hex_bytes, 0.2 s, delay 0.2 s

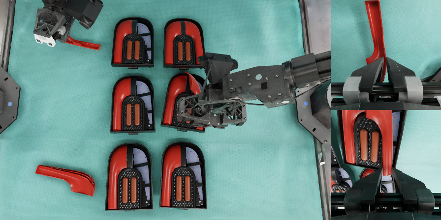R 97 712 135, -16 98 -12, 99 15 -5, 16. L -268 739 373, -7 97 -24, -27 -25 -93, 4. Camera 791, 1 97 23, 100 -1 0

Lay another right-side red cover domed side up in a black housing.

8087F57FF79D7F0812FFF800800800800800800FFF
